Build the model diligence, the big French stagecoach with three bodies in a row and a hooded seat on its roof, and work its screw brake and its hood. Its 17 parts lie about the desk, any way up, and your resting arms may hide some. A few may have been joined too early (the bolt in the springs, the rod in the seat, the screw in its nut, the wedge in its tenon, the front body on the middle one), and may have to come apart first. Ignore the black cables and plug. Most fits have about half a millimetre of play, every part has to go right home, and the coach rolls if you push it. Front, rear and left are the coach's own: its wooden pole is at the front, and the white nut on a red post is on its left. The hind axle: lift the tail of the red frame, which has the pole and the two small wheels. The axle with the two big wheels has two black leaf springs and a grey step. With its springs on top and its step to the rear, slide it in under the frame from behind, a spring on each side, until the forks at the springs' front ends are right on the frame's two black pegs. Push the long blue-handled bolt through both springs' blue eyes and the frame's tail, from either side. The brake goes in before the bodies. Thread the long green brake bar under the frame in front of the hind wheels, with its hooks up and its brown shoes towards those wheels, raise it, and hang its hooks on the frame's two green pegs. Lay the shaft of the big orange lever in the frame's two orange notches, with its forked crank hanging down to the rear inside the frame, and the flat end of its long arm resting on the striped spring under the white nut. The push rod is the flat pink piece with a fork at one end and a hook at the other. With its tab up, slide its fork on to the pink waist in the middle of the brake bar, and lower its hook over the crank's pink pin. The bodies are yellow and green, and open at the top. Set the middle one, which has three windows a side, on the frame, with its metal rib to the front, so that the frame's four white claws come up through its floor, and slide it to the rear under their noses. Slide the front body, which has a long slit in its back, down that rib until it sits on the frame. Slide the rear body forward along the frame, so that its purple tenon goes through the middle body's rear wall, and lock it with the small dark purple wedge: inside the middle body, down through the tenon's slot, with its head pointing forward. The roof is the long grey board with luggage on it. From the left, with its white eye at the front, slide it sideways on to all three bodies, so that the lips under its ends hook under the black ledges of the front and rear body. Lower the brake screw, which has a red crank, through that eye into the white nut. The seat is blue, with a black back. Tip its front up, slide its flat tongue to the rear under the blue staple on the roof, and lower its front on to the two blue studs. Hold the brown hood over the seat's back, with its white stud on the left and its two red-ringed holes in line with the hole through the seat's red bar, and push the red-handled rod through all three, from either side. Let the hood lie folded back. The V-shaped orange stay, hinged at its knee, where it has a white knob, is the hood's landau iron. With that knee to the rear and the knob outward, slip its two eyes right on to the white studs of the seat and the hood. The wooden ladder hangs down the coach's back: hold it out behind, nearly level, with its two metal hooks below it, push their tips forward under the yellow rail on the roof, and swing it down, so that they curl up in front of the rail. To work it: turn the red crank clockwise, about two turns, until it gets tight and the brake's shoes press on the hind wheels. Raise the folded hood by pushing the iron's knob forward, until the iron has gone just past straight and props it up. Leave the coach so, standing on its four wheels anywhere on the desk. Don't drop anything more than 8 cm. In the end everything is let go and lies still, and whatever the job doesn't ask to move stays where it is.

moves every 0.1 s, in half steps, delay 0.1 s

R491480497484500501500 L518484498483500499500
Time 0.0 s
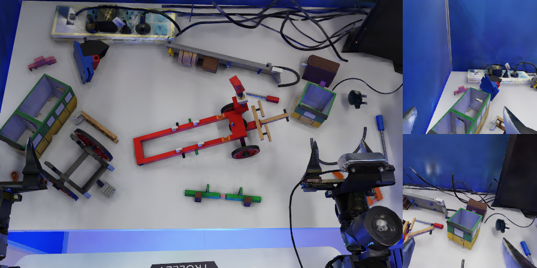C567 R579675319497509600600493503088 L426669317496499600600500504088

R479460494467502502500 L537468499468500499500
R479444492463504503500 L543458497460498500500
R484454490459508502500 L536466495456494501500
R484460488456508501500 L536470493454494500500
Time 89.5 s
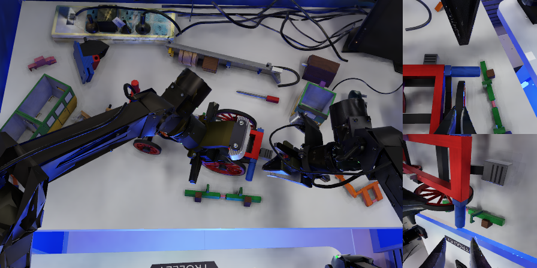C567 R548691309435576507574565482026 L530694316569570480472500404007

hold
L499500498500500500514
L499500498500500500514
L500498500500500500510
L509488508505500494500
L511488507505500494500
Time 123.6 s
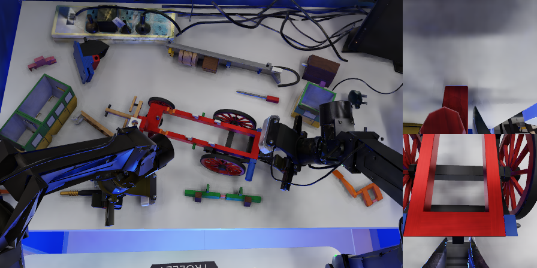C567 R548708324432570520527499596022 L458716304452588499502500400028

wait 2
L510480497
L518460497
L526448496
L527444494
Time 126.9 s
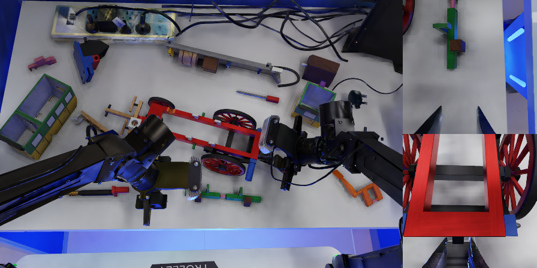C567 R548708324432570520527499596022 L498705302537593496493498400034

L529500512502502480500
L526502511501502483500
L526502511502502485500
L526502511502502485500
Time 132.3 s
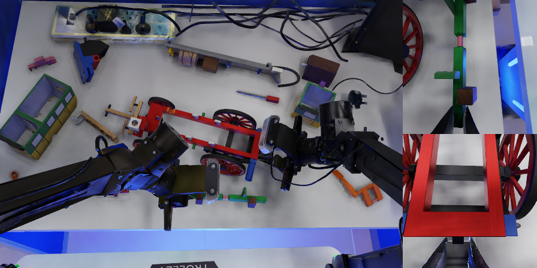C567 R548708324432570520527499596022 L509700296550587499497501400012

L479442433494462506490
L477448440494456506490
L475456447494454506490
L473460454495454506490
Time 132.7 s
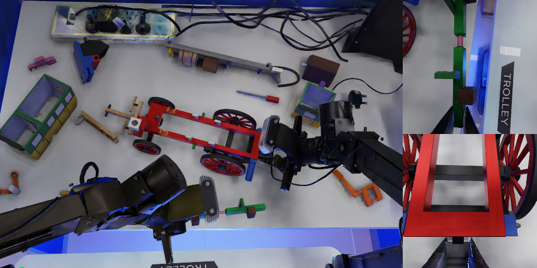C567 R548708324432570520527499596022 L506689283546588508520499402012

L473466462495454506490
L475466468495452506490
L477470474497452503490
L476474478497452503490
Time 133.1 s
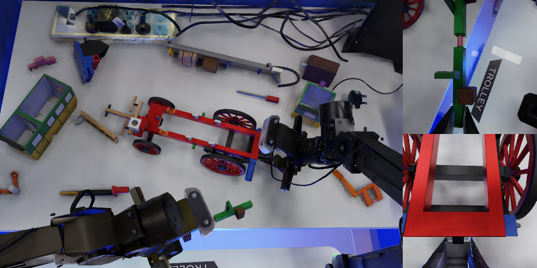C567 R548708324432570520527499596022 L501683275539590517545497411011

L474480483497452505490
L475482487499452504490
L475488493499454504490
L474492498499454504490
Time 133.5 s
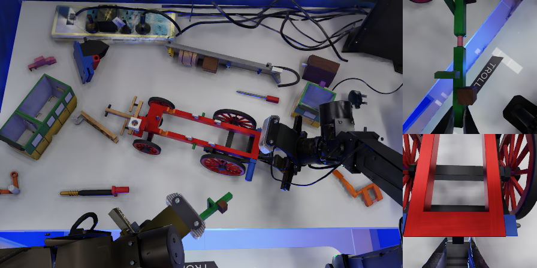C567 R548708324432570520527499596022 L497681271530592524568497427011

L474500504499454504490
L473504508501454504490
L476512516502454506490
L476516522502454506490
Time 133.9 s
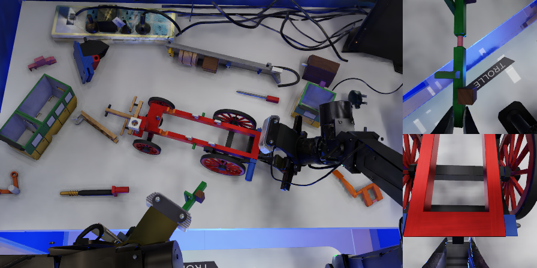C567 R548708324432570520527499596022 L492682271520594529585498448011

L477532539502456506490
L476546551504460505490
L487532538505476503490
L508526539504488499490
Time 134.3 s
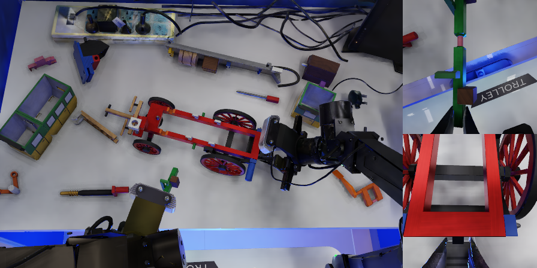C567 R548708324432570520527499596022 L488690277509595531595501469011

L522536550504492499490
L523544554504494501490
L530540547
L535538546
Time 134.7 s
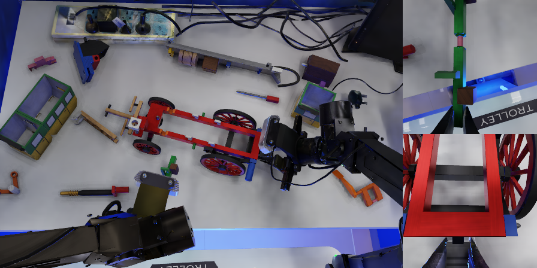C567 R548708324432570520527499596022 L492697285508594532597501474011

L528538543
L519536540
L519528553
L520520565506502500490
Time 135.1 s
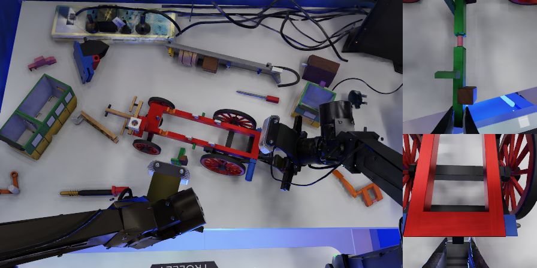C567 R548708324432570520527499596022 L496705293508595531596501474011

L525514574510502497490
L527510571511502496490
L519504546508502498490
L515502541508502500490
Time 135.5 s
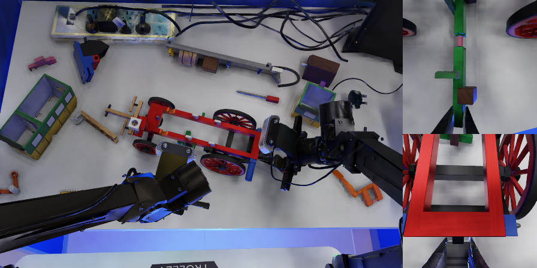C567 R548708324432570520527499596022 L500709305509593535597500474011

L515504541508502500490
L514504544510500499490
L511500536508500500490
L512496532508500500490
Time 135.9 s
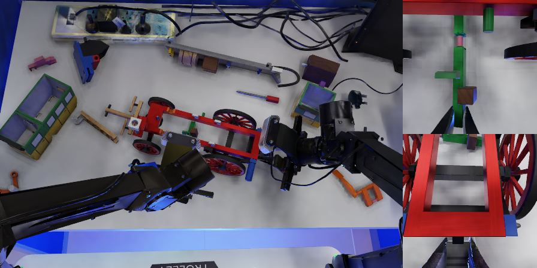C567 R548708324432570520527499596022 L502710310510592537596500473011

L511496528506500500490
L508494525
L507494523
L507494521
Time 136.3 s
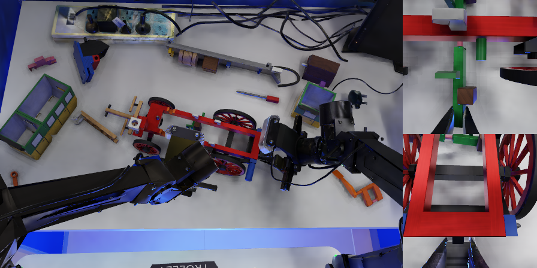C567 R548708324432570520527499596022 L504710314511592538596500473011

L507496521
L505496517
L503496510
L500496506
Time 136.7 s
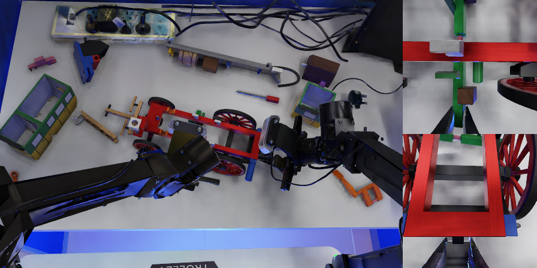C567 R548708324432570520527499596022 L505710316510592538596500474011

L499496504
L499496504
L499496504
L499498504
L499498504
hold
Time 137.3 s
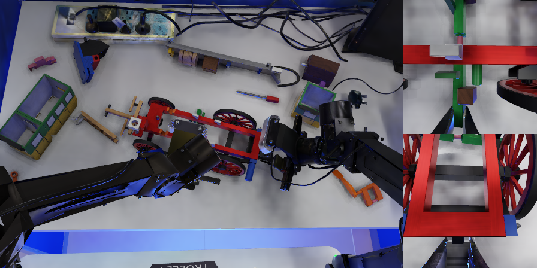C567 R548708324432570520527499596022 L505710317510592539596500473011

hold
hold
hold
hold
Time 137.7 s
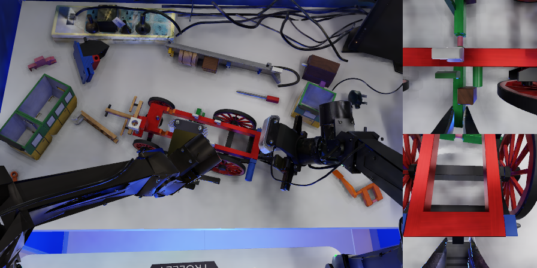C567 R548708324432570520527499596022 L505710317510592539596501473011

L500500500504502513490
L500500500508502525490
L497500497510504532490
L494500495508504533490
L493500498507502521490
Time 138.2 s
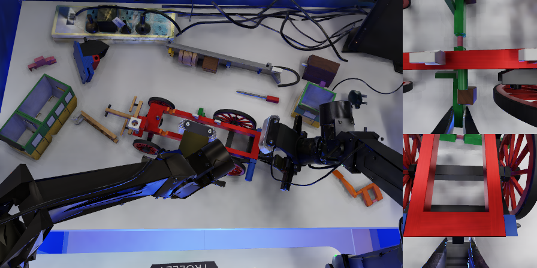C567 R548708324432570520527499596022 L506710317495590544594519471011

L493500498503500510490
L494500500
hold
hold
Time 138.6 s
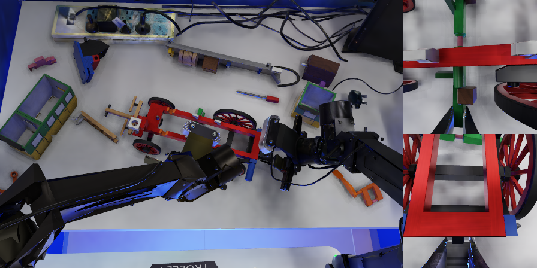C567 R548708324432570520527499596022 L505710317492589545593523471011

hold
L497496499
L499492498
L499488498
L502484499
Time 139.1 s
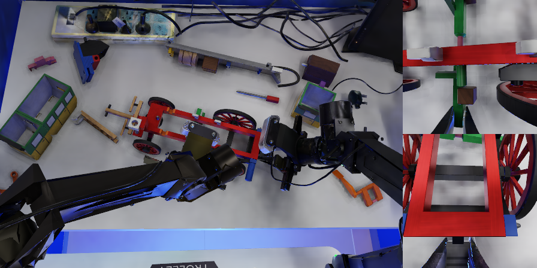C567 R548708324432570520527499596022 L504709317491589545593524471011

L502486499
L502490499
L501492504
L502492506
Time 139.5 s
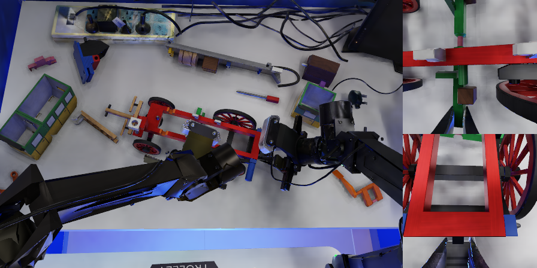C567 R548708324432570520527499596022 L504708317491589545593524471011

L502492508
L503494510
L502496506
hold
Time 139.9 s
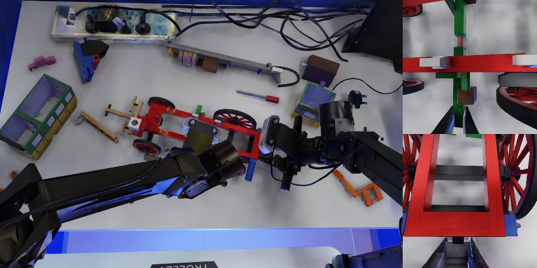C567 R548708324432570520527499596022 L505707318491589545593524472011

L504496505511500496490
L504496507523500493490
L504492507521500493490
L508490506511500494490
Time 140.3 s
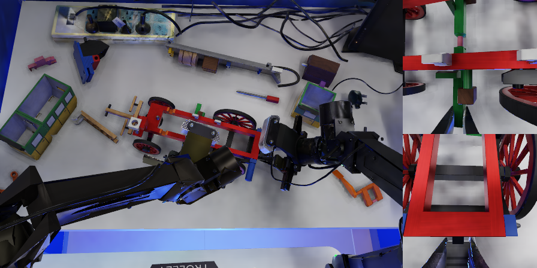C567 R548708324432570520527499596022 L505708318492585552593525473011

L506486505505500494490
L505480503
L506476500
L506474500
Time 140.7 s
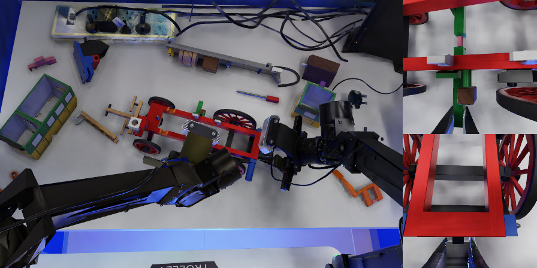C567 R548708324432570520527499596022 L505706319494584553593524473011

L504480501
L500488500
L500492500
L500494500
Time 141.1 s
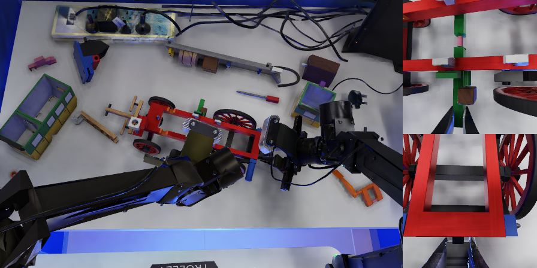C567 R548708324432570520527499596022 L506704319494584553593524473011

L500494500
L500494500
L500496500
hold
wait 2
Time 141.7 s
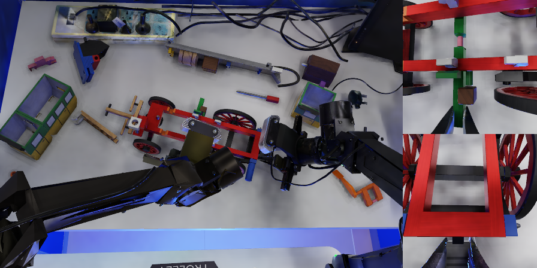C567 R548708324432570520527499596022 L505703319494584554594523473011

hold
L508500500
L514500498
L518500497
L515504495
L510504497
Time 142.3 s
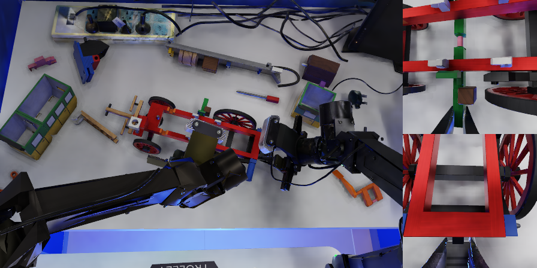C567 R548708324432570520527499596022 L508703318495584554594522473011

L502504499
hold
L500508500
L500514500
L500518500
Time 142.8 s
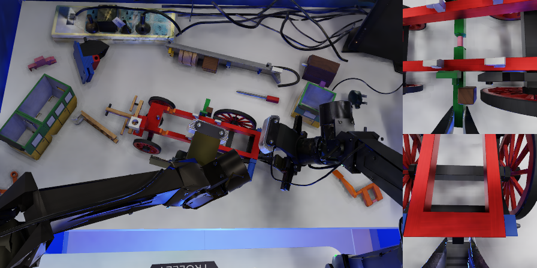C567 R548708324432570520527499596022 L509703318495584554594523474011

L500520500
L500514500
L500510500
L500508500
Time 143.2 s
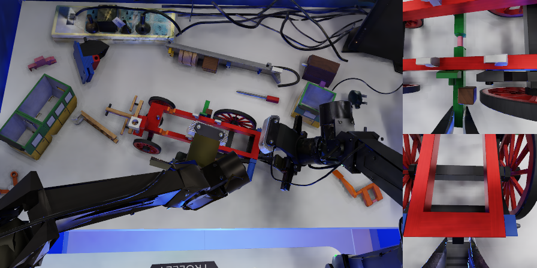C567 R548708324432570520527499596022 L509705318495584555594523474011

L500506500
L500506500
L500506500
L500506500
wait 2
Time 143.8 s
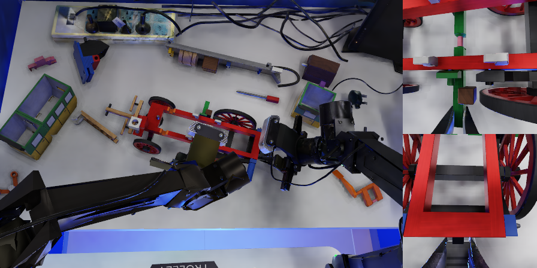C567 R548708324432570520527499596022 L509706318494584554594523474011

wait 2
L500500500498500501525
L500500500498500501525
L499500498498502501518
L499502496
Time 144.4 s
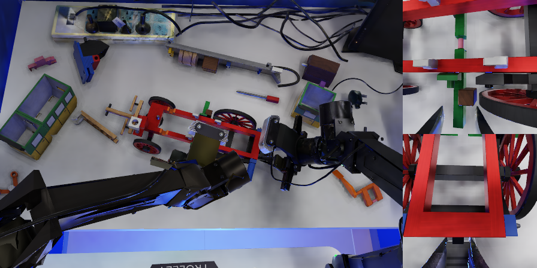C567 R548708324432570520527499596022 L509706318495584554594523474034

L499502496
hold
hold
L500482487
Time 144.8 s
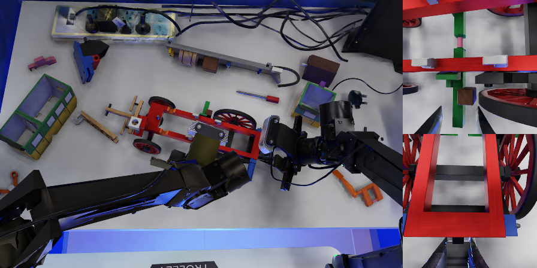C567 R548708324432570520527499596022 L509706318495584554594523473034

L501464477
L505448469
L504442467
L500464481
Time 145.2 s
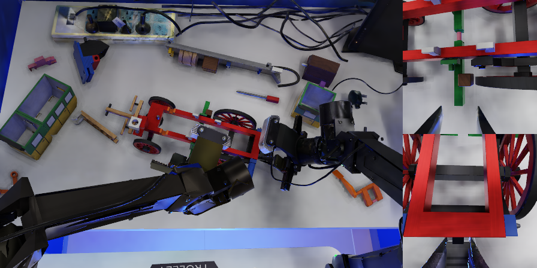C567 R548708324432570520527499596022 L510699312495585553593523471034

L496484495
L495494504
L497494505
L497494505
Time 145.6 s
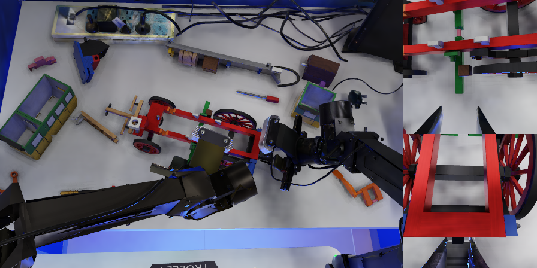C567 R548708324432570520527499596022 L510697311495585553593523471034

L497494505
L499494504
L501496502
hold
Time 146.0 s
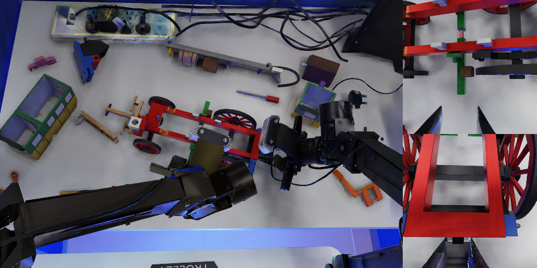C567 R548708324432570520527499596022 L509697312494584553593524473034

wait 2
R500500500500500500514
R500500500500500500513
R500500500500500500510
hold
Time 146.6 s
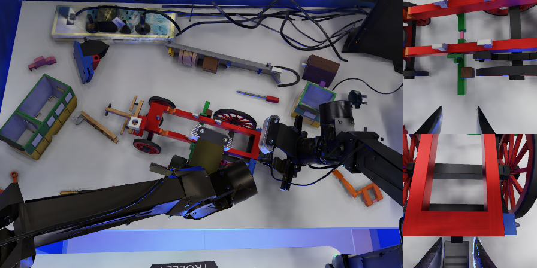C567 R548708324432571520527499596034 L509697312494584554593524473034

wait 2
R513482494
R528468489
R536456487
R534456483
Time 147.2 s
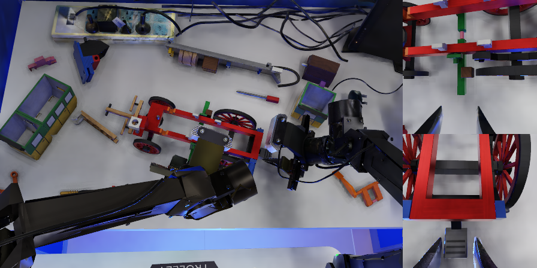C567 R553704324433571521529499596034 L509697312494584554593524473034

R519472486
R503488491
R496494495
R497494499
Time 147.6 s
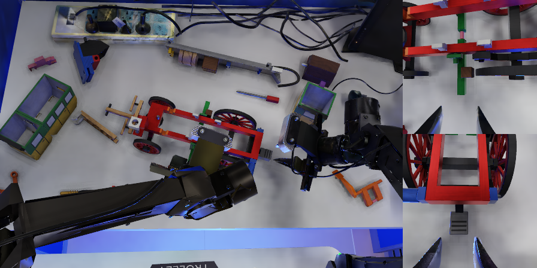C567 R556701322433571520528499596034 L509697312494584554593524473034

R497494499
R497496499
hold
hold
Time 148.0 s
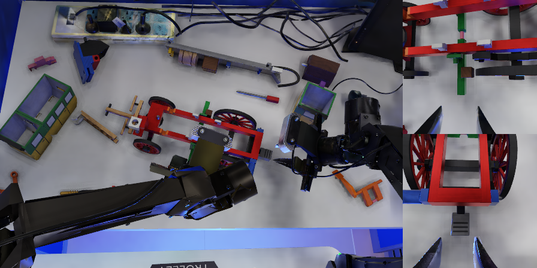C567 R556700322432570520527499596034 L509697312494584554593524473034

hold
hold
R517500495496508495500 L483478512499496498512
R536500487493518492500 L466458525501492496512
R546504481488524487500 L456446535501490496506
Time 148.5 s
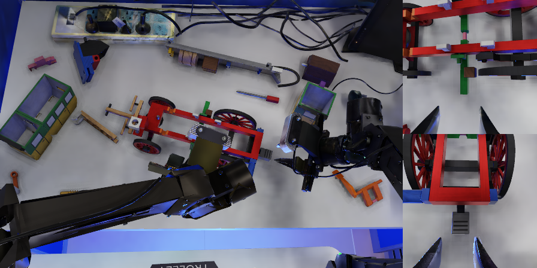C567 R558699321433571523531499595034 L507692314494584554595522476045

R547510477485524486500 L451460536499490496500
R547510477485526486500 L446472536497490497500
R549510476487526485500 L445478538496490495500
R550510478487526485500 L443484539496490495500
